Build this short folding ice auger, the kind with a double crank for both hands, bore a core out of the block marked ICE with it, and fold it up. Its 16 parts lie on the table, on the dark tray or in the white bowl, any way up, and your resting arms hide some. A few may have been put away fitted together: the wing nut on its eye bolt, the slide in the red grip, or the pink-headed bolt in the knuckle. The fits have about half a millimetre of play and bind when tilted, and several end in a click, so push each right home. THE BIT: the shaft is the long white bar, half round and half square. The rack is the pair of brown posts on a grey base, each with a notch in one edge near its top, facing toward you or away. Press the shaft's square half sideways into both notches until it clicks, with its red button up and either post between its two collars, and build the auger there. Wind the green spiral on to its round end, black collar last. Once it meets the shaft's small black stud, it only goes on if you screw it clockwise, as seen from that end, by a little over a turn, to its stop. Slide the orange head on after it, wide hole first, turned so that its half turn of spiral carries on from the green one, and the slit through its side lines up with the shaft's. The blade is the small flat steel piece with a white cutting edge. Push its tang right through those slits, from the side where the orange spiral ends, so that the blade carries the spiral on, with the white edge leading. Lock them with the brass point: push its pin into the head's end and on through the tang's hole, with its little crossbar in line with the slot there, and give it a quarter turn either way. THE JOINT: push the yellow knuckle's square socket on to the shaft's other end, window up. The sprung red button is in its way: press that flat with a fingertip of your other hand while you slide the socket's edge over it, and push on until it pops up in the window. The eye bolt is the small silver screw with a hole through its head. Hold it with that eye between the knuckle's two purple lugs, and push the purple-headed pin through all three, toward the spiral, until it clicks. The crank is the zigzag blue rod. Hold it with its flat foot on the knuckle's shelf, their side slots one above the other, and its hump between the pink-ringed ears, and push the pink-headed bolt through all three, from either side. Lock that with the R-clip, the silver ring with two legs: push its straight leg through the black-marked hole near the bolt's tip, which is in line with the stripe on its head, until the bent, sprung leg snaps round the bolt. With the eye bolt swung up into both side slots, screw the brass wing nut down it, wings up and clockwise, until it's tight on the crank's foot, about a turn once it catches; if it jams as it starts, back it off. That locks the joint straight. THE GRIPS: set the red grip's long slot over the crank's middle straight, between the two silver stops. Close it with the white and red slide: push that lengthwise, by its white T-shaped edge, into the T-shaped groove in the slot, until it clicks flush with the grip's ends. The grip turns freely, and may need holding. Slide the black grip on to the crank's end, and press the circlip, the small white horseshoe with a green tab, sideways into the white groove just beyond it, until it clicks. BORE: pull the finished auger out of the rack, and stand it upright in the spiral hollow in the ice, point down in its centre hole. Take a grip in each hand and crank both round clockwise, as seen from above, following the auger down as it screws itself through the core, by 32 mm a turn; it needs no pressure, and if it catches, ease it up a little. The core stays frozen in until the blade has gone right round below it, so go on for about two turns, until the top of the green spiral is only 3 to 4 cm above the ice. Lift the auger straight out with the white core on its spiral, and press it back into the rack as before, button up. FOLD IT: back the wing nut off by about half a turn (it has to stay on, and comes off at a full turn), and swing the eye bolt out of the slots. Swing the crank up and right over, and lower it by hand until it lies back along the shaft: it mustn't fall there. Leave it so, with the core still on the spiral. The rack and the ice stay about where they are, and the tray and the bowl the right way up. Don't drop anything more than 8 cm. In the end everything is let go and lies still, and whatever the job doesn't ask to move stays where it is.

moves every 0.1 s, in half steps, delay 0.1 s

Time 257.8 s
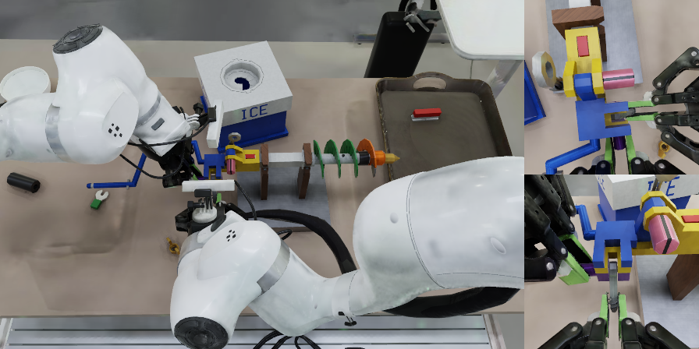C559 R481693352498555583600500502012e577587280 L472685357533594495501494400013e399579263

L502500499500500500505
L502500499500500500510
R504504501 L494500501
R504504501 L494498501
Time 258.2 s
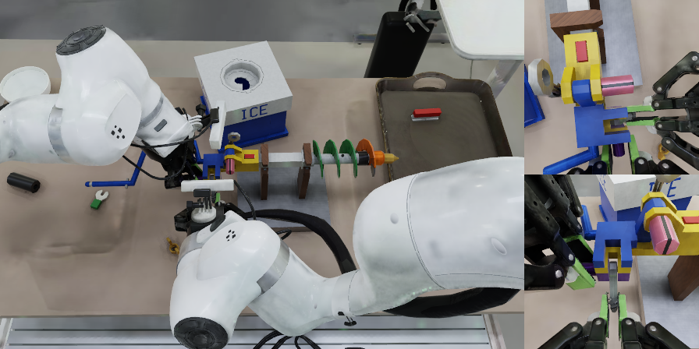C559 R481693352498555583600500503012e577587280 L473686357533594495501494400023e399579264

R504502501 L496498499
hold
hold
hold
hold
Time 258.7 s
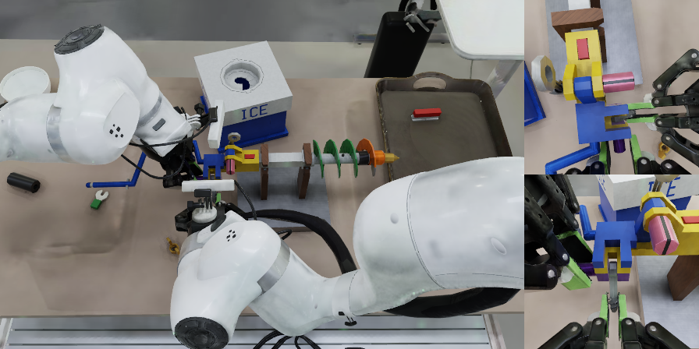C559 R481693352498555583600500502011e578587280 L472685357533594495501494400023e398579263

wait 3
L492476500
L483452502
L476436507497500497500
L474440512493500494500
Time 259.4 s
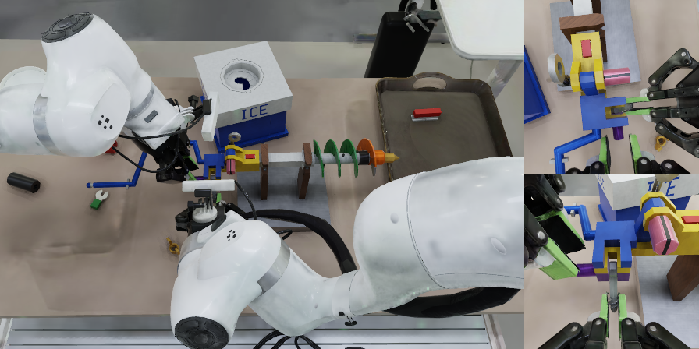C559 R481693352498555583600500502011e578586280 L469677358534594494501494400023e397579262

R500494492488500499490 L467446535481496485500
R500486484476502498490 L459442550468494478500
R498476481467500498490 L449466568460496472500
R498474481469500499490 L452488573458496471500
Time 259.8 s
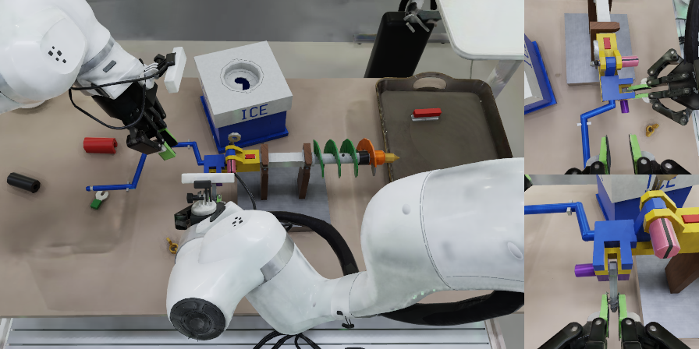C559 R481691349499567574600500501012e580585277 L459666366547585478503473404023e397581270

R499472487471500499490 L456524570459494474500
R498466491473500500490 L458540564462496478500
R497462495473498500490 L479526536480500487500
R496462501473498500490 L499504514495502495500
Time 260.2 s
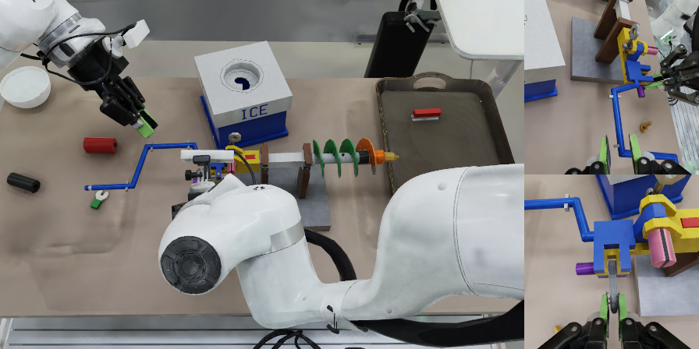C559 R481687347499582557600500501012e582583272 L450674379560569459500449414023e402586290

R497462505473500500490 L512486495
R496464509474500498490 L503498497
R497464514476498498490 L500508502
R496466516473498500490 L501502502
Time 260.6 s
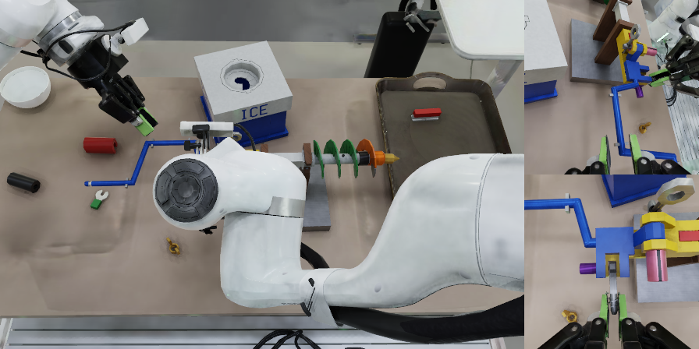C559 R481681348500592540600500501012e583583273 L451672378560569460500450414023e402588292

R497470520473498500490 L503498503
R497472522473498500490
R498476524473500500490
R497478528473500500490
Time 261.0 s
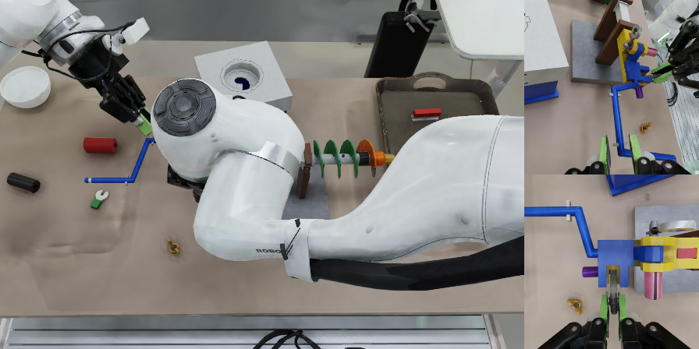C559 R481677350500597522600500501012e584585279 L451672378560569460500450413023e402588292

R498480533474498498490
R498484534475498500490
R498490534484500500490
R500492535492498500490
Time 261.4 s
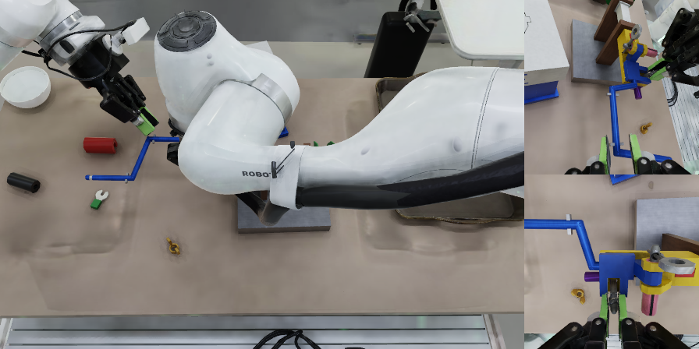C559 R480675355499600501600501500012e583590291 L451672378560569460500450413023e403588293

R502496525
R504496517
R505496514
R505496512
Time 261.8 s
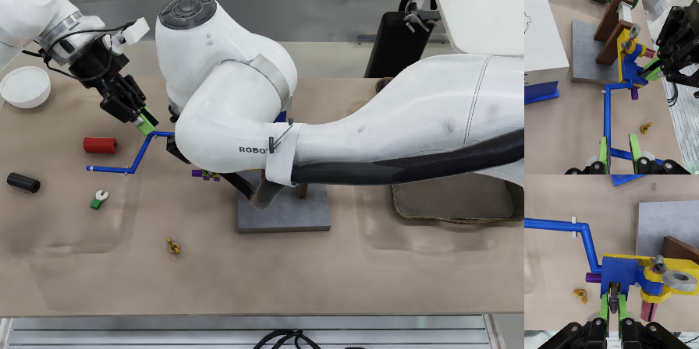C559 R480674357499600499600501502012e582592294 L451672378560569460500450413023e403588293

R505496512
R503496511
R503498511
R504498509
R504498507
R505498505
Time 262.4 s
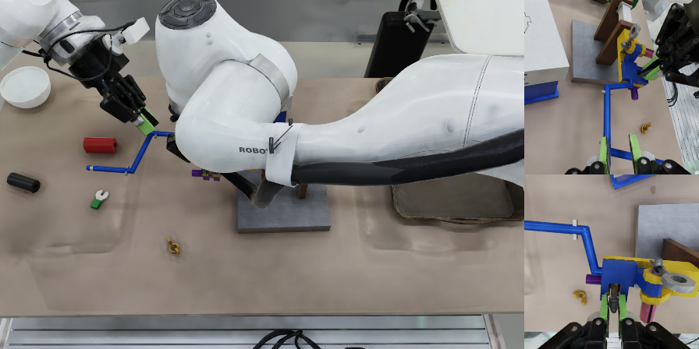C559 R480674358500600500600500502012e582592294 L451672378560569460500450413023e403588293

R503498505
R503498505
R503498505
R503498505
R503498505
R503500505
R503500505
R503500503
R503500503
R503500503
R503500503 L509504513500508502500
R503500503 L518506527499518506500
R503500503 L524516520499516506500
R503500503 L518520502500508502500
R503500503 L507514489
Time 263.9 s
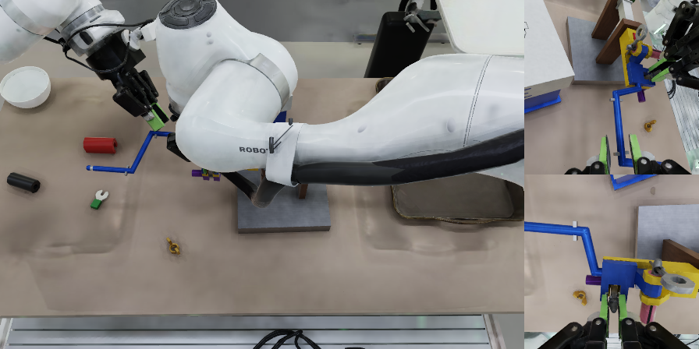C559 R480674358499600500600501502012e582592294 L456675381554570454493449414023e406592300

R503500503 L506510491
R503500503 L510512492
R503500503 L510514492
R503500503 L505506495
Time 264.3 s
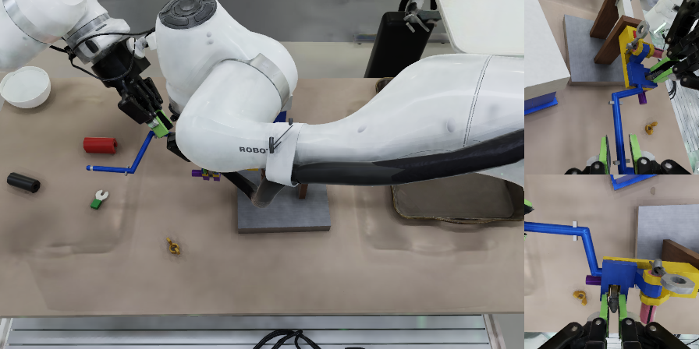C559 R480674358499600500600501502012e582592294 L457677379554570454493449414023e407592299

R503500503 L503504495
R503500503 L506508493
R503500503 L508512492
R503500503 L505508495
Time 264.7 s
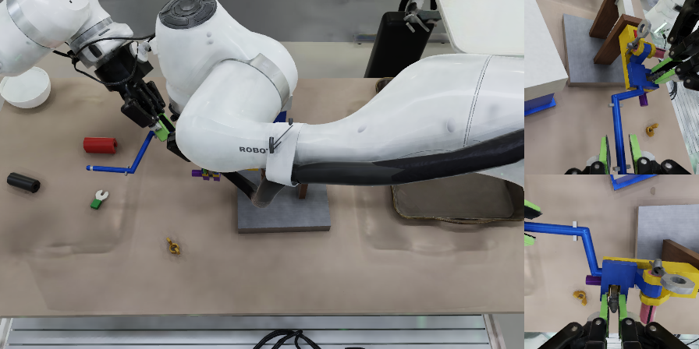C559 R480674358499600500600501502012e582592294 L458678378554570454493449414023e407592299

R503500503
R503500503
R503500503
R503500503
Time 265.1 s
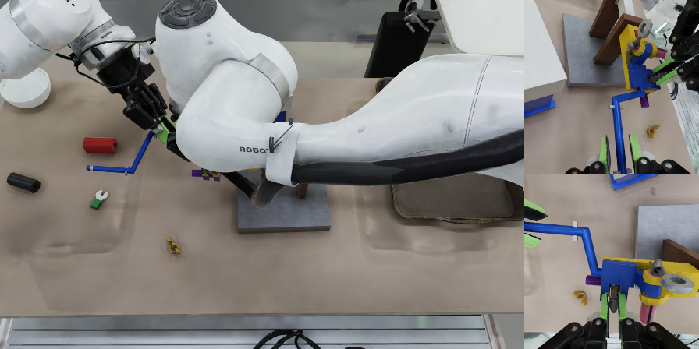C559 R480674358499600500600501502012e582592294 L459679378554570454493449414023e407592298

R503500503
R503500503
R503500503
R503500503
R503500503
R503500503
R503500503
R503500503
R503500503
R503500503 L500500500500500500477
R503500503 L500500500500500500477
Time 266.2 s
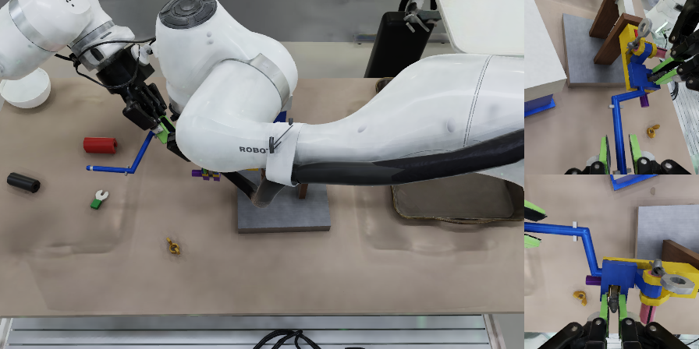C559 R480674358499600500600501502012e582592294 L459679378554570454493449414021e407592298

R503500503 L500500500500500500481
R503500503 L500500500500500500489
R503500503 L500500500500500500490
L500500500500500500490
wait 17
L499500494500496500490
L498500489500492500490
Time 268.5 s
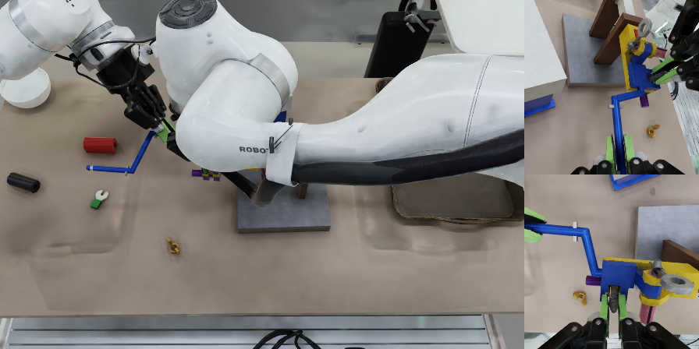C559 R480674358499600500600501502012e582592294 L459679378555570454493449414010e406591297

L497500485500490500490
L497500485500490500490
L497500485500490500490
L497500485500490500490
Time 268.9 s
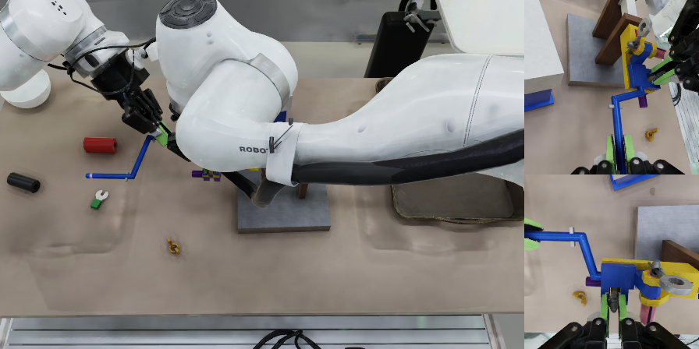C559 R480674358500600500600500502012e582592294 L458679376558570458499450414010e405589293

L499500485500490500490
L499500485498490501490
L500500490498492501490
L501500496
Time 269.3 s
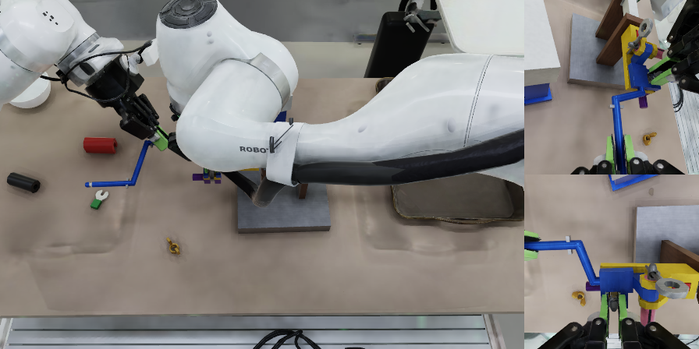C559 R481674358500600501600500502012e582592294 L457679373560571462505450414010e403586289

hold
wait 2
L501500496
L501500494500498500490
L500500492500496500490
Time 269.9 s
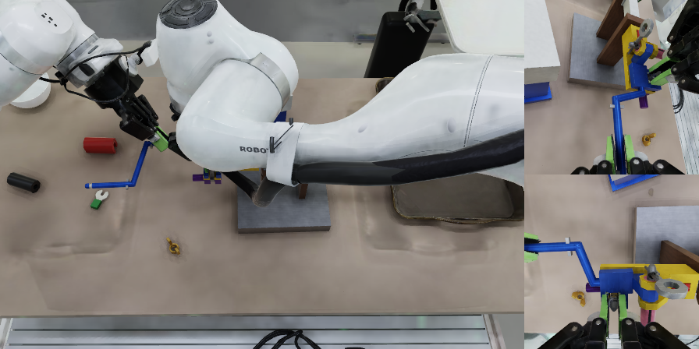C559 R481674358500600501600500502012e582592294 L457679373560571463506450414010e403586288

L500500490
L500500492
L501500494
L501500496
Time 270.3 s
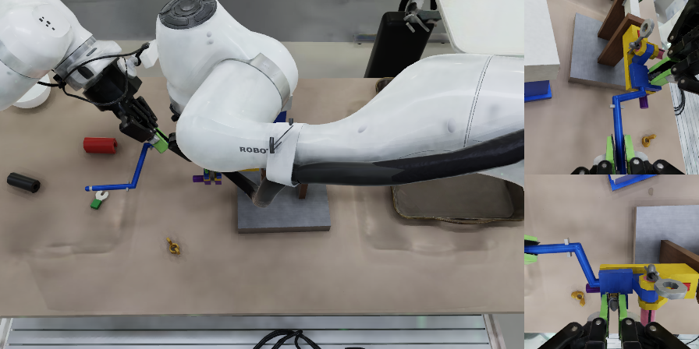C559 R481674358500600500600500502011e582592294 L457679372561571464508450414010e402585287

L501500496
L501500496
L501500496
L501500496
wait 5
R497498503
R498498501500500500514
hold
R496498501500500500508
R493502488 L499498506
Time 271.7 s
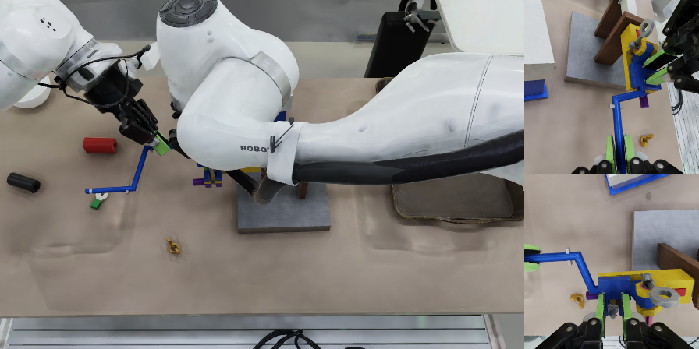C559 R481674360500600501600500502024e582592294 L457679371561570463507449414010e402585287

R497502487498500500495 L500498508
R498500493 L502498511500502498490
L502498511500506498490
L502500511498506500490
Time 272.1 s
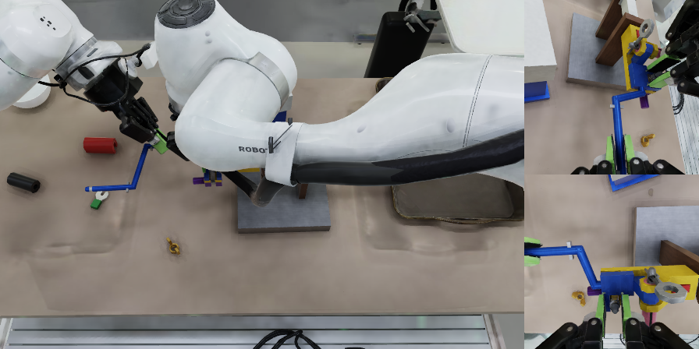C559 R481674358501600501600499502019e582592294 L458679372560570463505450414010e403585287

L501500506
hold
hold
hold
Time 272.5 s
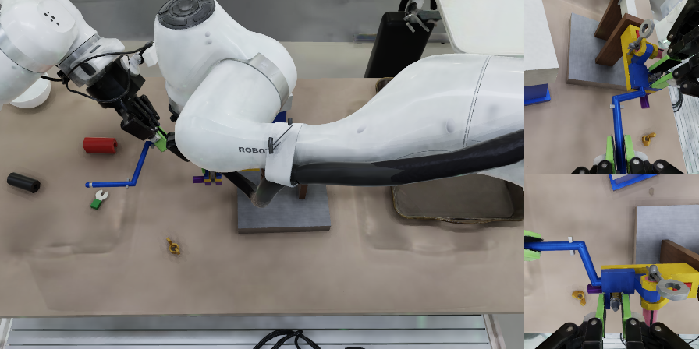C559 R480674358500600501600500502019e582592294 L458679373560570462504449414010e403586289

R500470500
R500440500
R499434496500486498500
R496456493499472498500
R490490491498456500500
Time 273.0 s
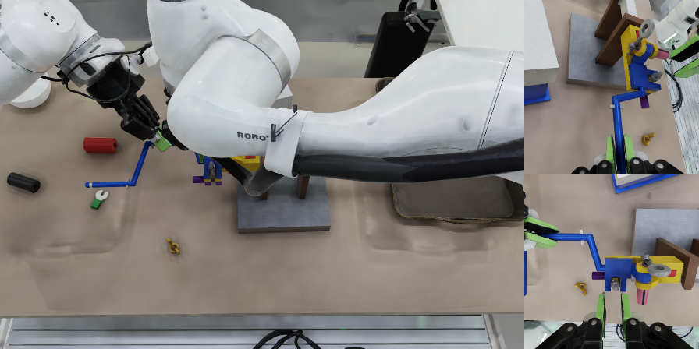C559 R480663357500600501599499512019e582591292 L458679373560570461504449414010e403586289

R490502491500444500500
R488508489500440500500
R486506488500440500500
R488506491500440500505
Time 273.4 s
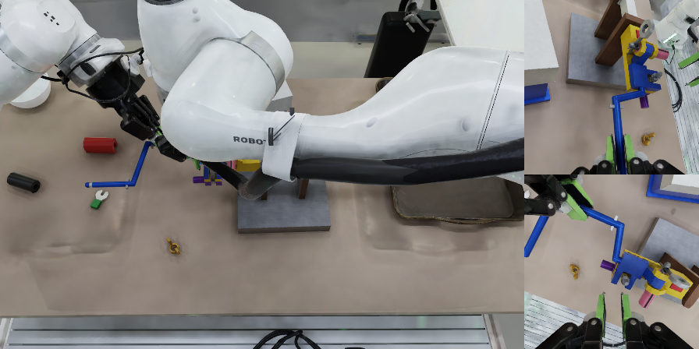C559 R478663354500600501587500549019e582591293 L458679373560570461504449414010e403586289

R490508491500440500505
R488508489500442500506
R488510489500442500500
R488512489500440500500
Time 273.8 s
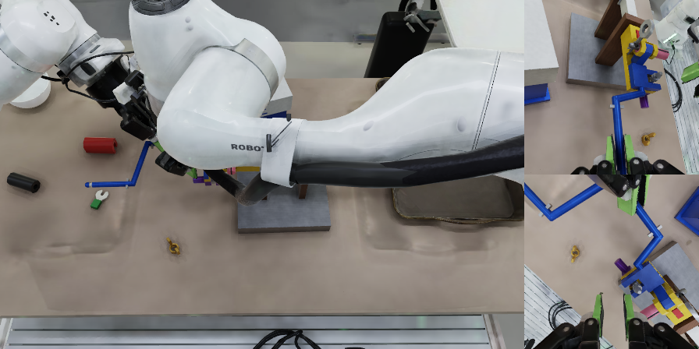C559 R475665352499600500557500582025e582592295 L458679373560570461504449414010e403586289

R488514489500440500500
R488514491500440500500
R488514491500440500500
R488516489500440500500
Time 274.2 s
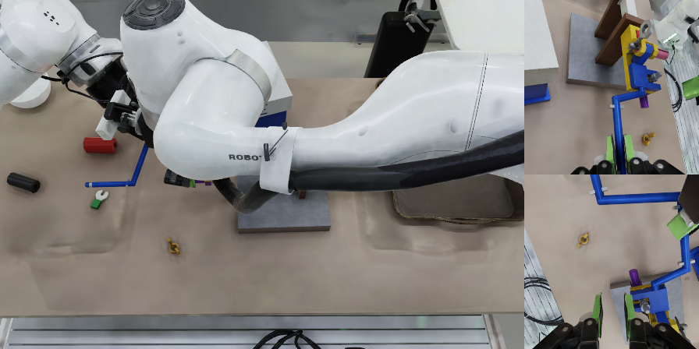C559 R472668348499600500508500600026e581594297 L458679373560570461504449414010e403586289

R488518489500440500500
R488518491502442500506
R488518491502442500506
R488520489500440500500
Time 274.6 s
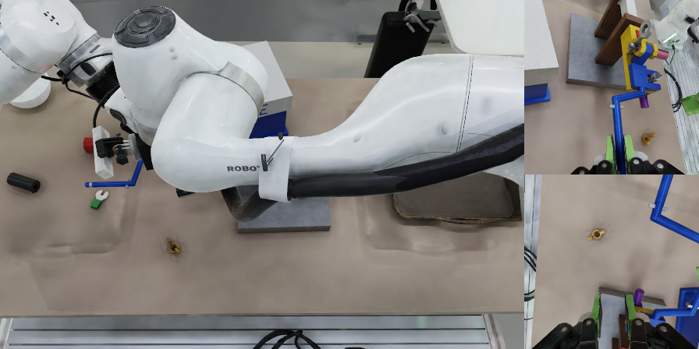C559 R470672346499600500463499593032e581596300 L458679373560570461504449414010e403586289

R488522489500440500500
R490522491500440498500
R488522489500440498500
R486524488500442500500
